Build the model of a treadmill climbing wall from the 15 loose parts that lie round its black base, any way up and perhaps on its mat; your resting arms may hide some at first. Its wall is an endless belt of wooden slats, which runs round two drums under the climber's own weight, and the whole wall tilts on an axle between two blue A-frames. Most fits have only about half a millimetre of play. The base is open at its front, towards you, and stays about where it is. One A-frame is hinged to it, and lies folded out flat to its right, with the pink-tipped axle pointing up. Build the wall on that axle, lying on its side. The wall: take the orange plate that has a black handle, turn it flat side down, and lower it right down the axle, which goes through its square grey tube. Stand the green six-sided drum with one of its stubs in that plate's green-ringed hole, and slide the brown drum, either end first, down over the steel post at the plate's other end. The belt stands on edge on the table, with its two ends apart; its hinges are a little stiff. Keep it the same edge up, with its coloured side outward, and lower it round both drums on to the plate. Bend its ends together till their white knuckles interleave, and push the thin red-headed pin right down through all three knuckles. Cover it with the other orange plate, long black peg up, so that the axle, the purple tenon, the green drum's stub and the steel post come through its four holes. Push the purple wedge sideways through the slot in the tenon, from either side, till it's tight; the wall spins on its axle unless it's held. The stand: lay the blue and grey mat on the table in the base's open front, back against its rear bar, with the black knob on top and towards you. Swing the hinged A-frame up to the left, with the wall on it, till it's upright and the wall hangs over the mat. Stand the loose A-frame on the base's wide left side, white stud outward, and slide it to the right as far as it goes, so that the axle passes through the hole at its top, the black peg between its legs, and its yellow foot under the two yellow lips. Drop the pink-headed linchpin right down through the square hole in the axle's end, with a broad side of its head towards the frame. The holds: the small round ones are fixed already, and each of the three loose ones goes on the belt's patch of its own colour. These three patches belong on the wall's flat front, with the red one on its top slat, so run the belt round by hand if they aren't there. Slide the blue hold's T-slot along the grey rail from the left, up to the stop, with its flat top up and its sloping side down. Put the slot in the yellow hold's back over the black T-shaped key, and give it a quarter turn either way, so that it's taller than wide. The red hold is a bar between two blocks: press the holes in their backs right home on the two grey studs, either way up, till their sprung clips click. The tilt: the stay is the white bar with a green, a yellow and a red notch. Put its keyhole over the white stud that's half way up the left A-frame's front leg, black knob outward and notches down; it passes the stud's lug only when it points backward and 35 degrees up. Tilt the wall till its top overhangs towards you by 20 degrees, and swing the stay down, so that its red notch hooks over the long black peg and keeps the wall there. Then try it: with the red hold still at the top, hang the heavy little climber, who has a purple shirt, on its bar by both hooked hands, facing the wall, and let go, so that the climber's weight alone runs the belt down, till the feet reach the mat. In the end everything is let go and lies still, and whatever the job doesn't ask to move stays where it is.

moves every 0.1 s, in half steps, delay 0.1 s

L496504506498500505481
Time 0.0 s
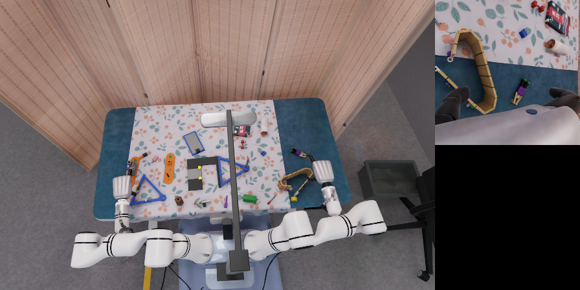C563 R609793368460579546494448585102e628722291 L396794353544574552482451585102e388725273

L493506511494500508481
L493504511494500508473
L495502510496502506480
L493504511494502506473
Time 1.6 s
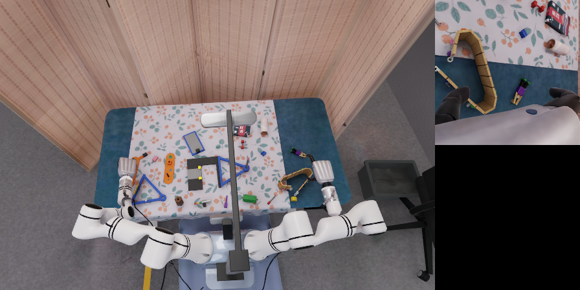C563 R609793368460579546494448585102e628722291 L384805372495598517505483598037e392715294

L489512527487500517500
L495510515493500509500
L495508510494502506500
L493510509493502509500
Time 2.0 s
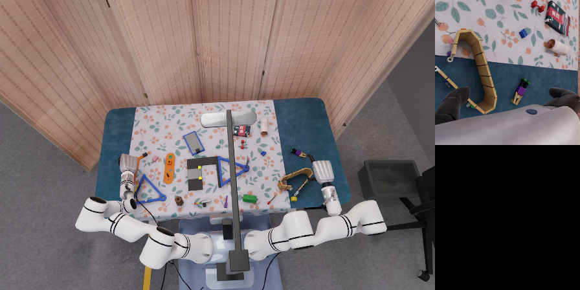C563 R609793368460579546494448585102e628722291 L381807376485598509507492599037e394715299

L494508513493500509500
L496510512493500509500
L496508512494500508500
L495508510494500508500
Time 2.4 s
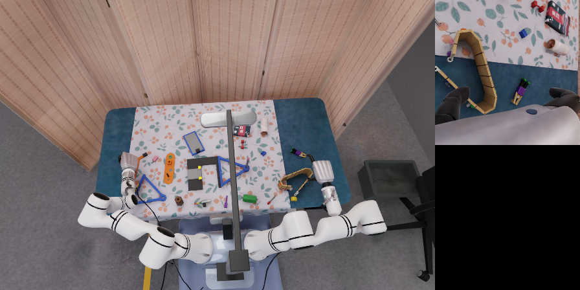C563 R609793368460579546494448585102e628722291 L379808378478597505508497600037e395715303

L494506508494500506500
L499504504
hold
hold
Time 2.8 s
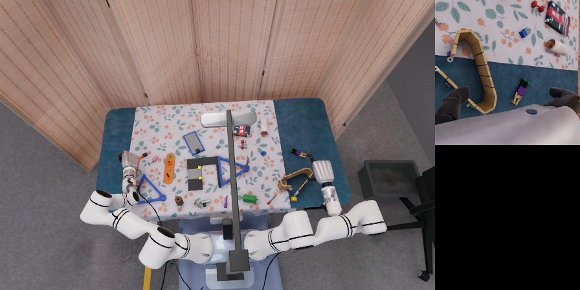C563 R609793368460579546494448585102e628722291 L379809379474597502508500600037e397716305

hold
L496520499
L490540501
L490546497
L490542497
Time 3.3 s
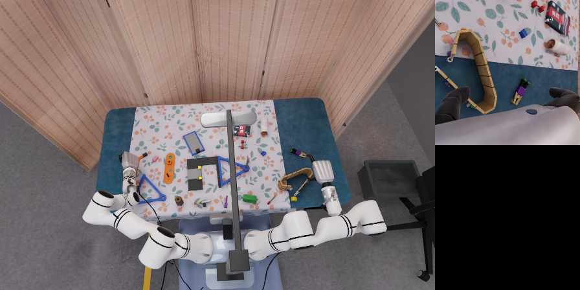C563 R609793368460579546494448585102e628722291 L377813380474596502508500600037e397719305

L493526498500500500481
L496516499500500500481
L496506501500500500481
L497504499500500500487
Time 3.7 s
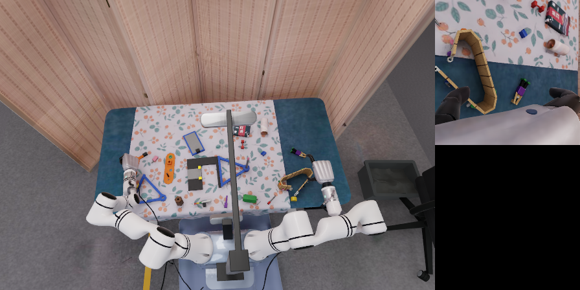C563 R609793368460579546494448585102e628722291 L376818380474596502508500600015e397724305

L499502498499500498491
L499502498499500498491
L501502497500500500491
L501478497
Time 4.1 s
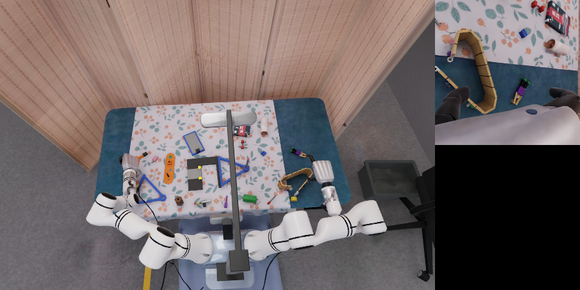C563 R609793368460579546494448585102e628722291 L376818380474597502508500600015e397723305

L501452497
L495432504
L494428508
L496456506
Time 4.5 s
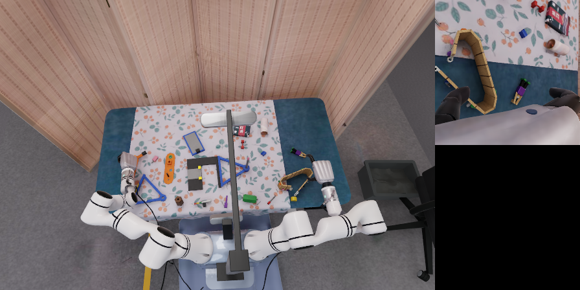C563 R609793368460579546494448585102e628722291 L376810379474597501508501600015e396716305

L496482506
L499496504
L499496504
L499496504
L499494504
L499496504
L499496503
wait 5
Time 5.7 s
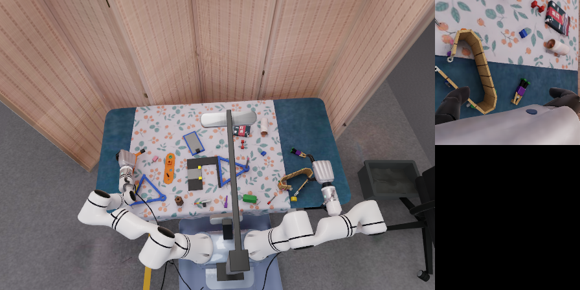C563 R609793368460579546494448585102e628722291 L376806380474597502508500600014e396711304

L535466502500506500491
L568434506500514500491
L574438512502516499491
L563456509500516500491
L561468506499516498491
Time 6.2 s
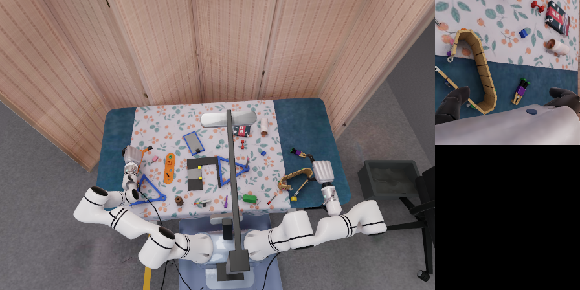C563 R609793368460579546494448585102e628722291 L388796381474597504517500598014e398703304

L540478505500510500491
L544482504500510500491
L557478505500514500491
L568474507500518500491
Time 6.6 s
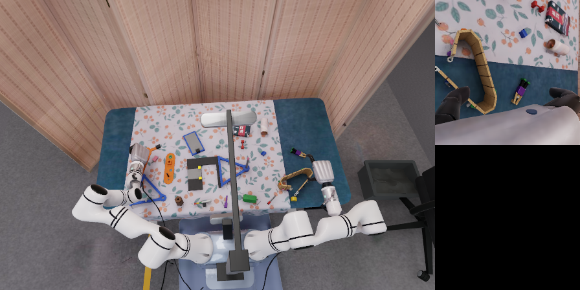C563 R609793368460579546494448585102e628722291 L398791382475597506526500597014e399698304

L543482508500512500491
L544486505500512500491
L557482505500516500491
L572478506500520500491
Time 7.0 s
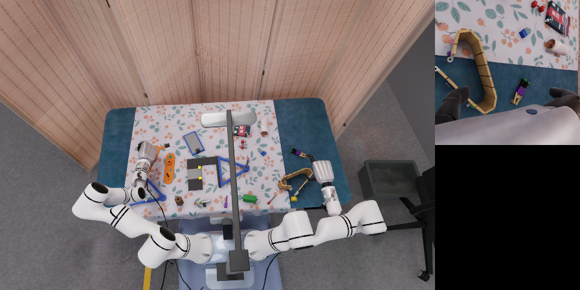C563 R609793368460579546494448585102e628722291 L409787383476597509536500593014e401695305

L546484505501512502491
L546488505498512501491
L557486505498516501491
L572482506500520500491
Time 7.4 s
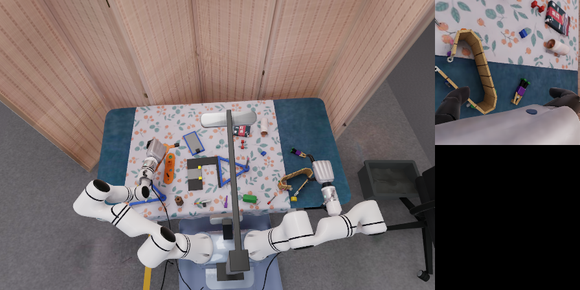C563 R609793368460579546494448585102e628722291 L421783384477597512545500589014e403692306

L548488504500512500491
L546488505500512500491
L559486504500516500491
L574484505500520500491
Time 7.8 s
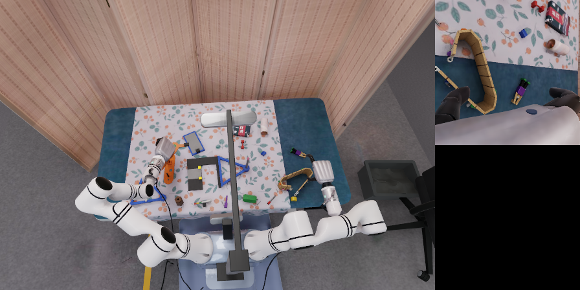C563 R609793368460579546494448585102e628722291 L432780386478597514555500584014e406690308

L548490504500514500491
L547490502498512501491
L558488503498516501491
L574484505499520498491
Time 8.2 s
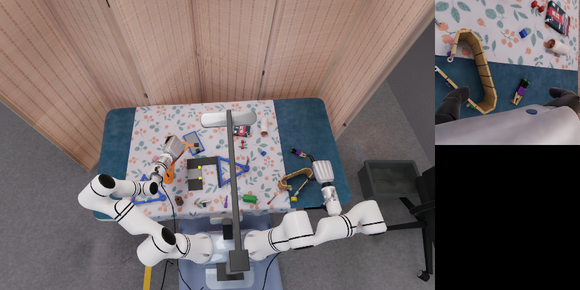C563 R609793368460579546494448585102e628722291 L444777387480597516563500577014e408688310

L547492502500512500491
L548492504500512500491
L562494501497516499491
L575490503498520501491
